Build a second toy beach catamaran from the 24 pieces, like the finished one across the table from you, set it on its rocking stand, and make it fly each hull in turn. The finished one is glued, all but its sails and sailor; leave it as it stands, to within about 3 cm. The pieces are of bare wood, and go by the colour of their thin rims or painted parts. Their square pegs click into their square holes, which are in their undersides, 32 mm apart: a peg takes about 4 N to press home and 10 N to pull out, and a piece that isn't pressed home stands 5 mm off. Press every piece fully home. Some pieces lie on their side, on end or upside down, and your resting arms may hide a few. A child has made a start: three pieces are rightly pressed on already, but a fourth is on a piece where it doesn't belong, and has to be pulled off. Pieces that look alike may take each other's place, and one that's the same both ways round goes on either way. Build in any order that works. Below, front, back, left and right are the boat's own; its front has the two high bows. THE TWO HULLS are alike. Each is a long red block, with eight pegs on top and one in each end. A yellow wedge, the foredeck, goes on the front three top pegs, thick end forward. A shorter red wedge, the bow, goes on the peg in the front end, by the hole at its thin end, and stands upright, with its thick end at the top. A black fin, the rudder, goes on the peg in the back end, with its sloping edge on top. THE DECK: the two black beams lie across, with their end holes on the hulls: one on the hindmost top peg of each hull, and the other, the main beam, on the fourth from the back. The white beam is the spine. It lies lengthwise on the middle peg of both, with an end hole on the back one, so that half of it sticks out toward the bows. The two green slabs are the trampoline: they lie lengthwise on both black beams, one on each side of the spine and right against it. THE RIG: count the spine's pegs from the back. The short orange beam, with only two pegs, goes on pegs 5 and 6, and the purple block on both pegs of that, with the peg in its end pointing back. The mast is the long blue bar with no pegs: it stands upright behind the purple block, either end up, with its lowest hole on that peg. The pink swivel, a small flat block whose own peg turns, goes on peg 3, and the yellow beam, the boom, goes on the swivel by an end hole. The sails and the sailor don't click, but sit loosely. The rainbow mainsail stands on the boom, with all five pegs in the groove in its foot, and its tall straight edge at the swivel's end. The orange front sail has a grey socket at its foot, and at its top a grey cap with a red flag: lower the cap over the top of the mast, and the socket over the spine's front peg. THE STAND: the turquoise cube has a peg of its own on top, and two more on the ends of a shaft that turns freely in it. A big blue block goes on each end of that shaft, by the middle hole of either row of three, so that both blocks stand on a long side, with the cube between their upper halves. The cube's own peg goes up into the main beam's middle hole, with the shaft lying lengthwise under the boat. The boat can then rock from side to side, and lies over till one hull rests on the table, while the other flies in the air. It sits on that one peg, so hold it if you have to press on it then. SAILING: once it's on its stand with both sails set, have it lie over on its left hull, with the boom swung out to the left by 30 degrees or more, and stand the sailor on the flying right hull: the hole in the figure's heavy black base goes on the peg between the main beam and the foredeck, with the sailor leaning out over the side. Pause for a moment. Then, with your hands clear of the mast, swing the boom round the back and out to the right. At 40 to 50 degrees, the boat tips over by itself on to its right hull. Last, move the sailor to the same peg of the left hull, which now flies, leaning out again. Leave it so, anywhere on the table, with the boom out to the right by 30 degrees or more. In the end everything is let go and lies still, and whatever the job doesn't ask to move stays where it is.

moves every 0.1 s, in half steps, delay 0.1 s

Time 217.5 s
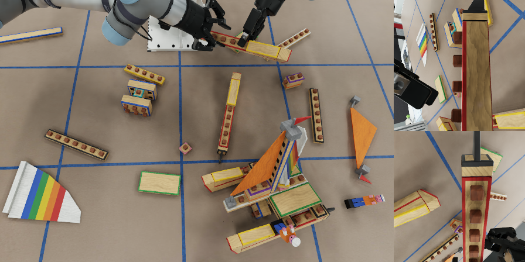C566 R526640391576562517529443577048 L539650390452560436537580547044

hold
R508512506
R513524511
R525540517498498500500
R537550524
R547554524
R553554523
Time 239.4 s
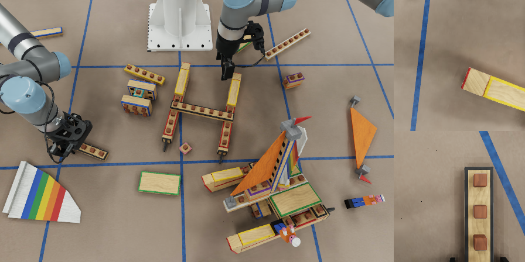C566 R407701325501600499465499406054 L531680397499600500522501402085

L596520707500436498500
L596526705500438498500
L589530691500442498500
L583532676500446498500
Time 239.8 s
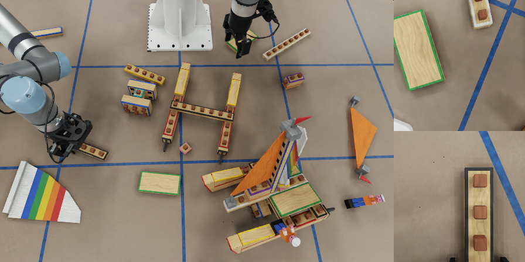C566 R407701325501600499465499406054 L542683422500600500547500412085

L571528650500454500500
L560524627500460500500
L545518596500470500500
L533514572500478500500
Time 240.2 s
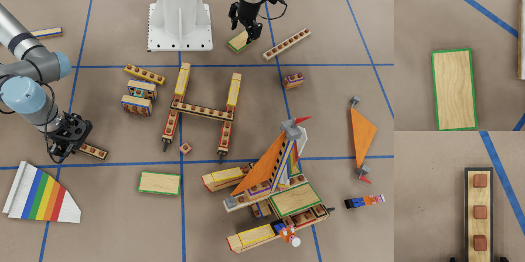C566 R407701325501600499465499406054 L551687441501600500564500423085

L520508547500486500500
L511506529500492500500
L505502516
L502500508
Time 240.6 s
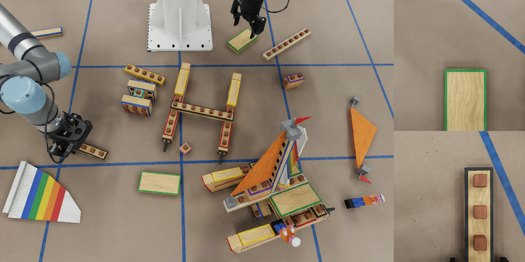C566 R407701325501600499465499406054 L553688445501600500567500426085

L500500504
hold
hold
hold
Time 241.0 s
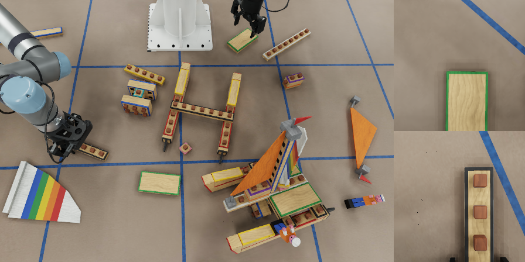C566 R407701325501600499465499406054 L553688445501600500567500426085

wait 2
R498500500502500500460 L504512504
R500500500502500500460 L508524506
R498500500502500500460 L513546511
R500498498 L517564513
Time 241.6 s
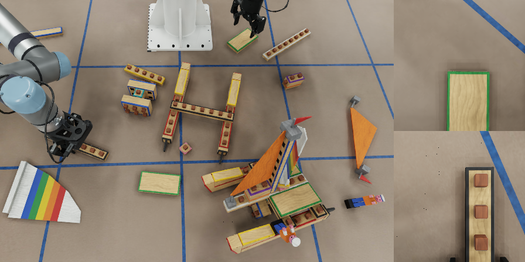C566 R407701326501600500465500406040 L554689446500600500567500426085

R500500498500500500461 L515574511
R500500498500500500469 L512580509
R500484498500500500469 L508570506
R500468498500500500469 L504558504
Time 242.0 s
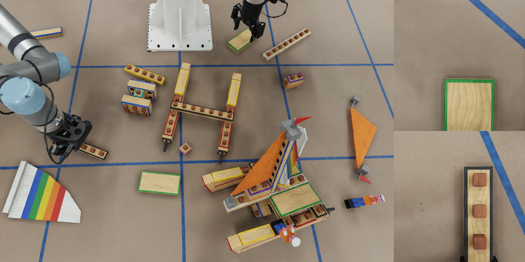C566 R407701325501600500465500406032 L555698447500600500567500426085

R520452501 L502540502
R538440504 L500524500
R584436508498496500490 L500514500
R628432510498494500490 L500508498
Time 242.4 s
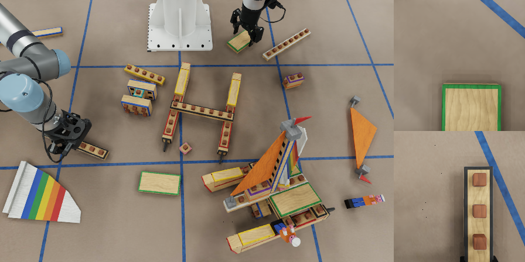C566 R411694325500600500465500406032 L555702447500600500567500426085

R670432512498492500490 L500504498
R701432518500490500490
R719438519500490500490
R731442519500490500490
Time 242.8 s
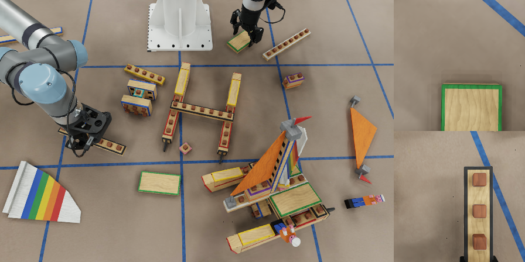C566 R433686327500600500469500405032 L555702447501600500567500426085

R737454522500488500490
R741466522500488500490
R743478522500488500490
R745490522500490500490
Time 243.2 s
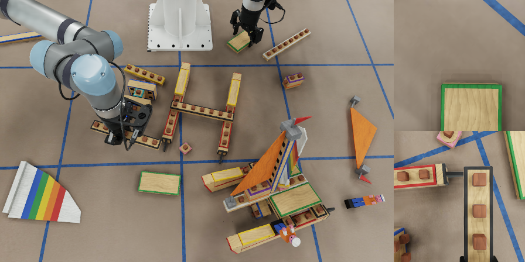C566 R458682328500600500473500404032 L555702447501600500567500426085

R739500522500490500490
R731508521500490498490
R709514520500490498490
R687518519498492498490
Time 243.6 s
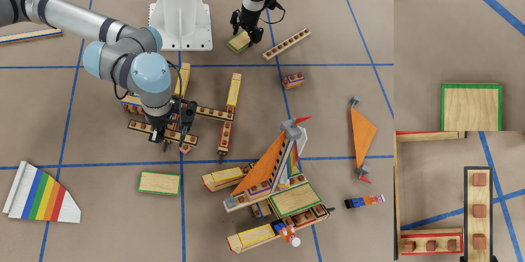C566 R486682330501600500477500403032 L555702447501600500567500426085

R647524515498494500490
R615530514500494500490
R576534510
R548536508
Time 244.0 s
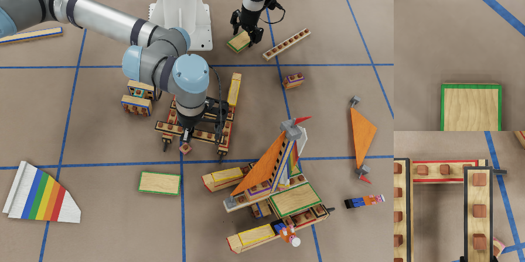C566 R503685331501600500479500402032 L555703447501600500567500426085

R528528505
R516520505
R508512504
R506506504
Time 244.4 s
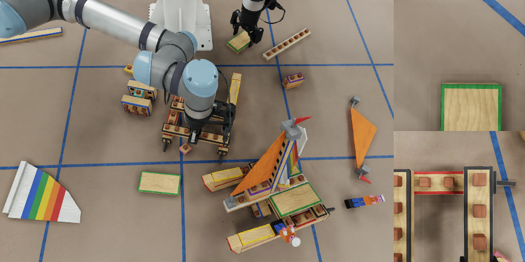C566 R506688332501600500480500402032 L555702447501600500567500426085

R504504504
R504502504
R502500504
hold
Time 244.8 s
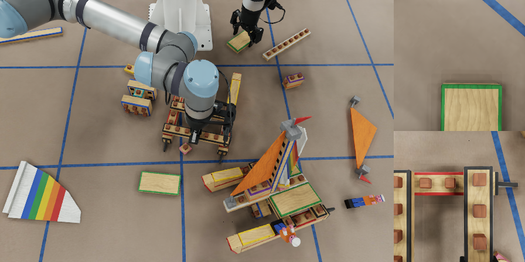C566 R506689332501600500480500402032 L555702447501600500567500426085

hold
hold
hold
hold
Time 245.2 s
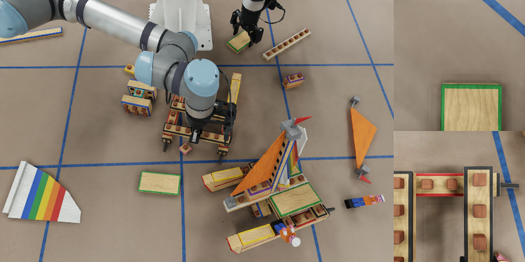C566 R507688332501600500480500402032 L555702447501600500567500426085

hold
hold
R498502498
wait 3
R498504498
R498506498
R500506498
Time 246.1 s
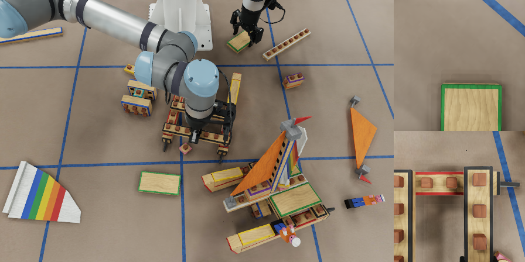C566 R506689332501600500480500402032 L555702447501600500567500426085

R500508498
R498506500
R498506500
R498506502
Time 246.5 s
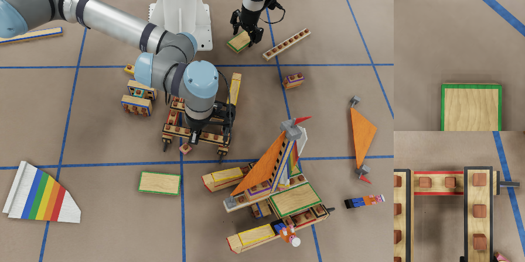C566 R506690332501600500480500402032 L555702447501600500567500426085

R498506502
R498506502
R498508504
R498508502
R500510502
R500512502
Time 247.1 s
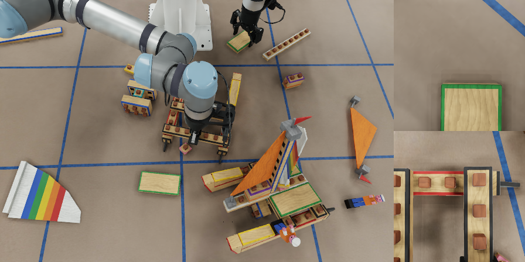C566 R506690332501600500480500402032 L555702447501600500567500426085

R502510500
R500500500
R500500500
R498498502
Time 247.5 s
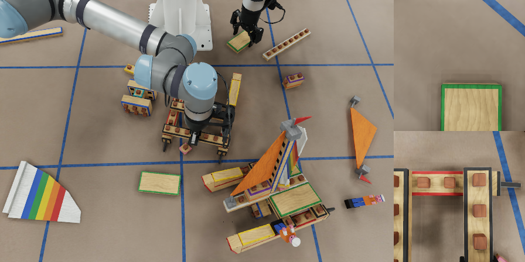C566 R506691332501600500480500402032 L555702447501600500567500426085

R498496502
R498494502
R498494502
R500494500
R500494500
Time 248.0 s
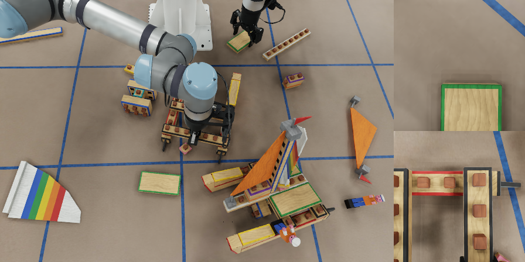C566 R506691332501600500480500402032 L555702447501600500567500426085

R500496500
R500496500
hold
hold
hold
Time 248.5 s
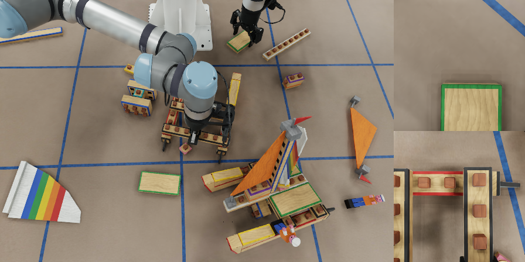C566 R506690332501600500480500402032 L555702447501600500567500426085

hold
hold
R500496500498500498490 L500500500498500500460
R502490500498502496490 L500502500498500500460
R502488502 L500500500498500500460
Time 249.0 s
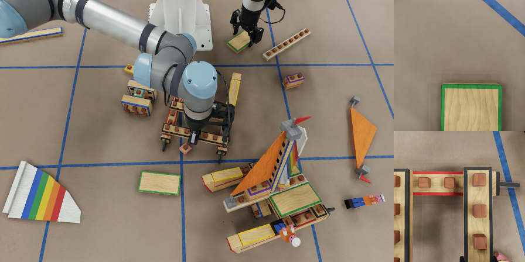C566 R506690332501600500480500402032 L555702447501600500567500426078

R502488502
R502492502 L500500502500500500460
R500496502 L502500500500500500460
L502500500500500500460
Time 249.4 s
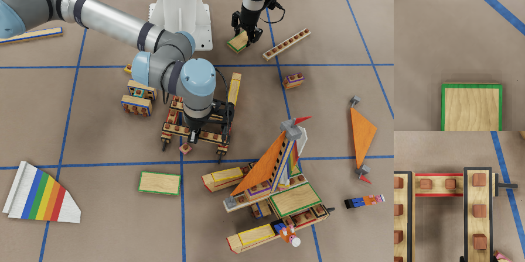C566 R506688332503600499480500402032 L555702447500600499567499426064

L502500500500500500460
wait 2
R500504500
R500508500498500498490
R500510500
R502510502
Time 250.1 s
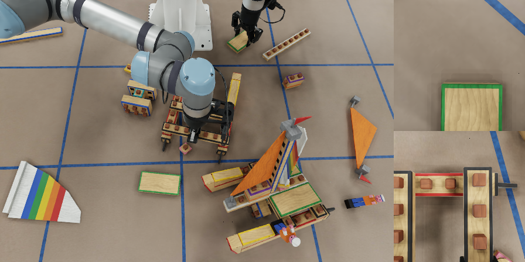C566 R506689332503600499479499402032 L555702447500600499567499426064

R502510504
R502510504
R500508504
R498508504
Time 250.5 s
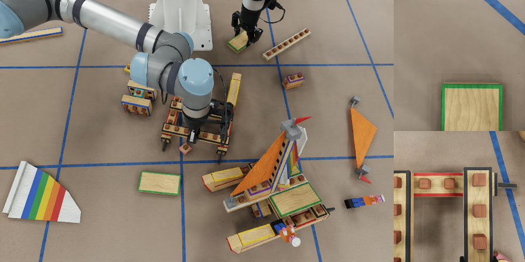C566 R506689332504600498479499402032 L555702447500600499567499426064

R498510504
R498510504
R500510504
R502512502
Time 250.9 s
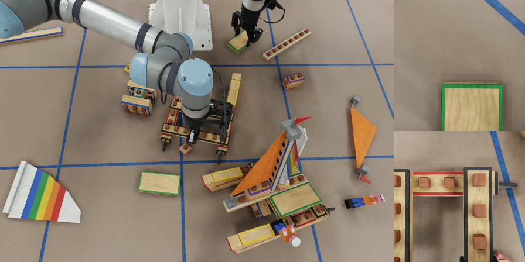C566 R506690332504600498479499402032 L555702447500600499567499426064

R504512502
R504514502
R504512502
R506510502
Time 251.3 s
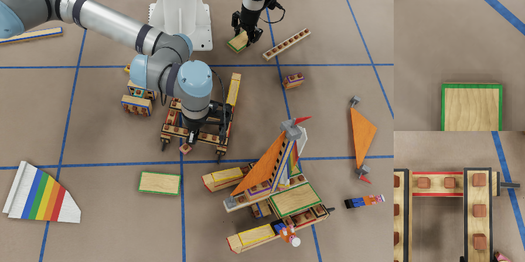C566 R505691332503600498479499402032 L555702447500600499567499426064

R506510502
R506510502
R504510502
R504510504
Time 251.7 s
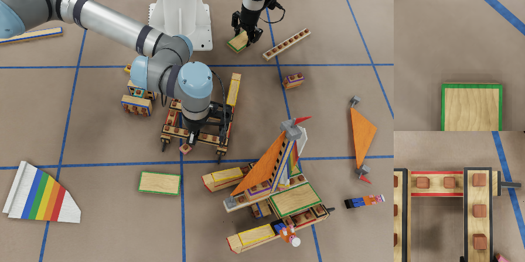C566 R506692332504600498479499402032 L555702447500600499567499426064

R504508504
R504506504
R500500500
hold
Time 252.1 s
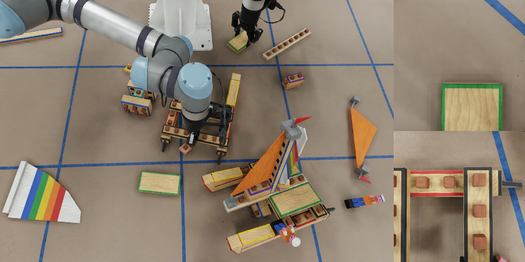C566 R506693332504600498479499402032 L555702447500600499567499426064

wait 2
R500500500500500500540 L500484500
R500500500500500500540 L500466500
R500500500500500500540 L495434484502498500490
R500500500500500500540 L488408467502494500490
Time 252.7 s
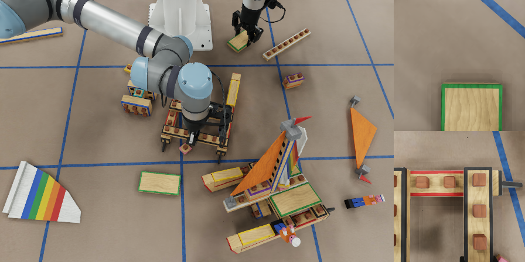C566 R506693332504600498479499402040 L555700447501600499567499426064

R500486500500500500540 L479394441502490500490
R500470500500500500531 L474390419500486500490
R496454498500500500516 L458400380500480502490
R490442494500500500514 L448412345500474502490
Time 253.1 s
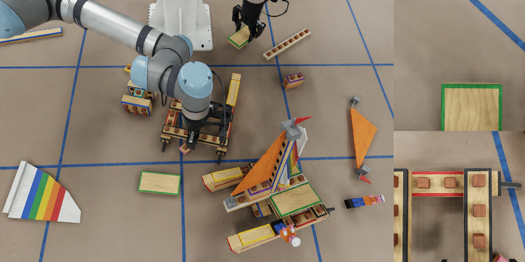C566 R506691332504600498479499402080 L553688440501600500571499429064

R471444473500498500506 L437430315500468502490
R454450454500496502500 L430444294500464502490
R424470420500492502500 L427458280502462500490
R399486391502490504500 L425468272502462500490
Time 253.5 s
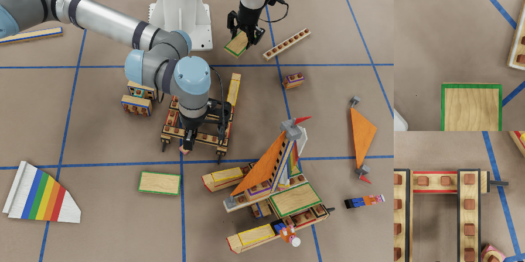C566 R502684328503600498480499402086 L545681418500600500579499439064

R380502370502488504500 L423474268502462500490
R369512355502486504500 L423478266500462500490
R373516360502488504500 L424482264500462500490
R378518368502488504500 L424484264500460500490
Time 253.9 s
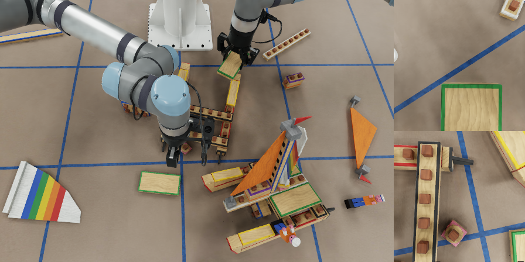C566 R488684313502600499486499401086 L536678390501600500588499453064

R395516387502490504500 L423490268500460502490
R411514403502492504500 L425494272500462502490
R432510427500494502500 L432506292500466502490
R453506446 L437516311500468502490
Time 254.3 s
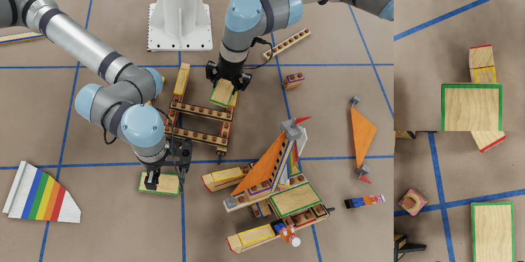C566 R475686299500600500489500401086 L527678363501600500595499468064

R472502465 L451530347500474500490
R485500477 L462542380500480500490
R493500488 L474544421500488500490
R498500494 L484544451500492500490
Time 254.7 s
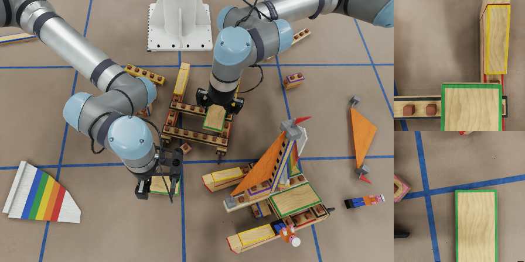C566 R471687295500600500490500400086 L522682346501600500597499477064

R502498496 L491532472
L495520486
L496510492
L496502494
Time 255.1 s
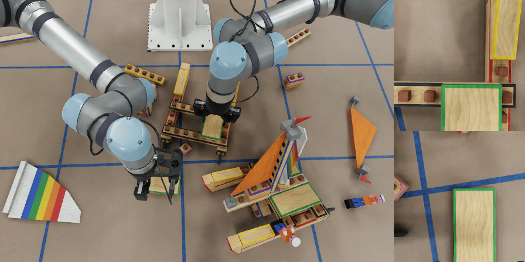C566 R471687295500600499490499400086 L521686343501600500598499479064

L496500496
L496498498
L498498498
hold
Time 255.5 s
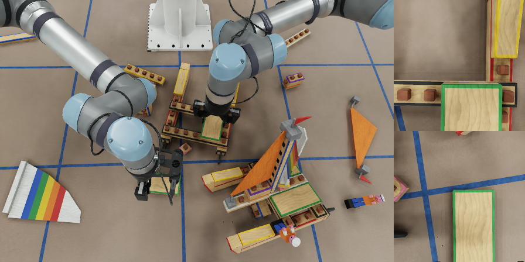C566 R472687295500600499491499400086 L520686342501600500598499479064

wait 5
L500504500
L500508500500502502490
L500510500
L500510500
L502512500
L504510502
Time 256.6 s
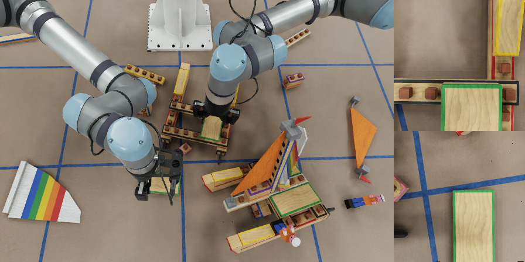C566 R472687295500600499491499400086 L520687342500600500598500479064

L504510502
L504510504
L504510504
L504510504
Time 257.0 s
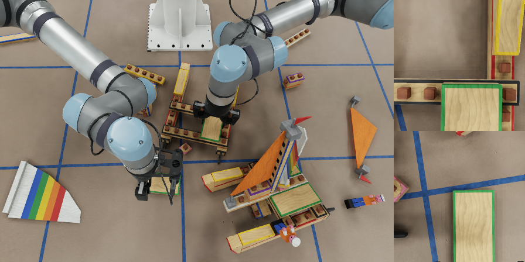C566 R472686295500600499491499400086 L520688342499600500598501479064

L502512504
L500512504
L500514502
L500516502
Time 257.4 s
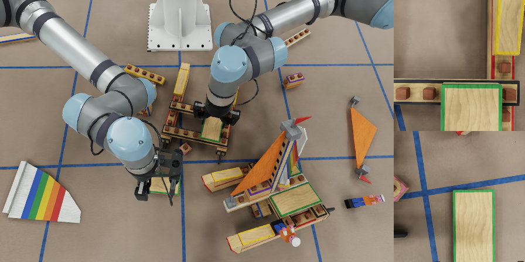C566 R472687295500600499490499400086 L520688342499600500598501478064

L500516502
L498514502
L498512502
L498512502
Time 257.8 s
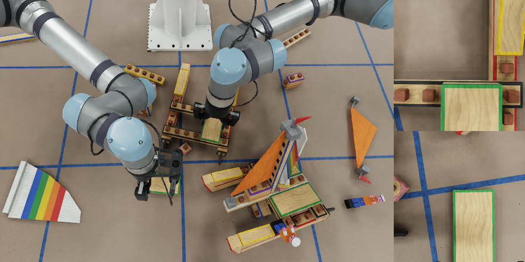C566 R472687295500600499490499400086 L520689341499600500598501479064

L500512504
L500514504
L500500500
hold
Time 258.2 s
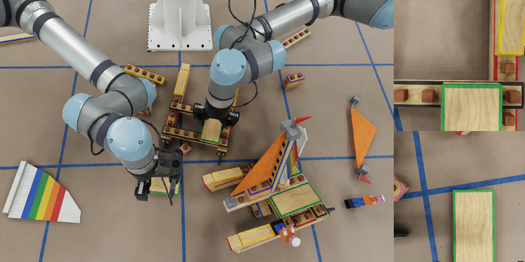C566 R472687295500600499490499400086 L520690341499600500598501479064

hold
hold
hold
hold
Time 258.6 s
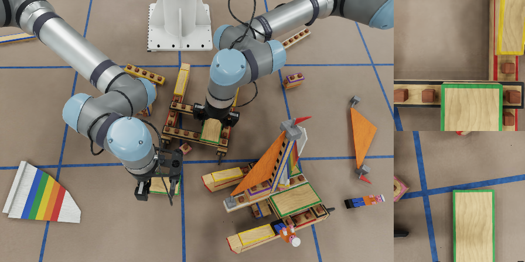C566 R472687295500600499490499400086 L520690341499600500598501479064

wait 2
L500502500498500500490
L500500500
L500504500
L500506502
L502510502
L502512504
L502514504
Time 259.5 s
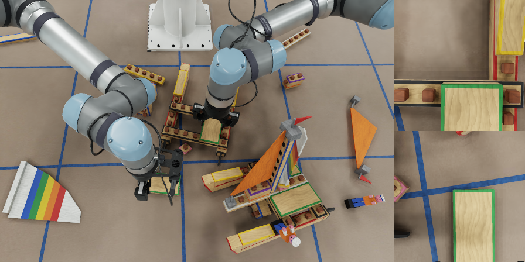C566 R472687295500600499490499400086 L520690341499600499598501479064

L502514504
L504516504
L504516504
L504514504
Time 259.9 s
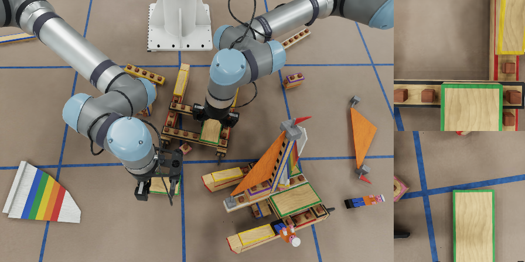C566 R472687295500600499490499400086 L520690341499600499598501479064

L504512506
L502510504
L502510504
L504508504
L504508506
L504508506
L504508506
R504514500 L504508506498500498518
